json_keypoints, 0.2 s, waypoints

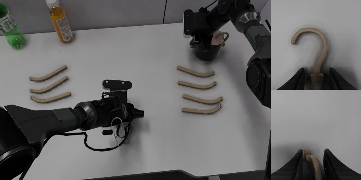R 549 -259 81, 28 24 -93, 96 -7 28, 26. L 317 4 14, 40 -8 -91, -16 -99 2, 31. Camera 6 -18 714, 49 -4 -87, -7 -100 0
{"right": {"points": [515.0, -288.2, 191.9, 527.0, -257.7, 74.2, 571.2, -260.8, 86.9]}, "left": {"points": [269.9, 13.5, 123.9, 313.3, -21.5, 14.6, 321.6, 29.0, 13.7]}}

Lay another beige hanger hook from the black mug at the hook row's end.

{"right": {"points": [514.8, -288.3, 191.8, 539.5, -258.6, 77.8, 558.7, -259.9, 83.3]}, "left": {"points": [270.5, 12.0, 141.6, 313.4, -26.7, 32.6, 323.4, 30.1, 31.6]}}
